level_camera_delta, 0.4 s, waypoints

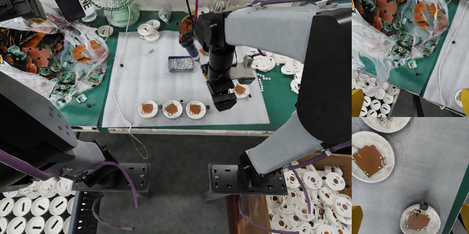R 127 485 331, 14 99 3, 23 0 -97, 93. L -328 246 329, -17 88 45, 92 -1 38, 93. Camera 768, 0 89 45, 100 0 0

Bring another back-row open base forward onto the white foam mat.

R517503548498510512501 L500500500
